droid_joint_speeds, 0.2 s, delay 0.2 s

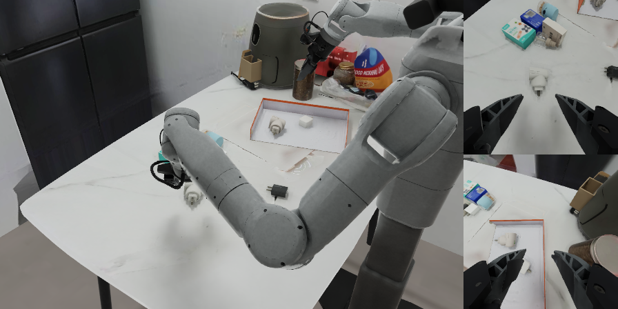R joints -52 -14 52 -96 69 59 12, 483 -376 166, 47 17 -87, 34 -94 0, 52. L joints 63 -46 -69 -92 18 51 -79, 469 235 87, 24 -35 -90, -82 -57 0, 60. Camera -123 860 817, 48 -65 -59, -80 -59 0

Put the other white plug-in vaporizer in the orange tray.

[0.00, 0.00, 0.00, 0.00, 0.00, 0.00, 0.00, 0.32, -0.02, -0.25, 0.09, 0.25, 0.07, -0.09, 0.22, 0.24]
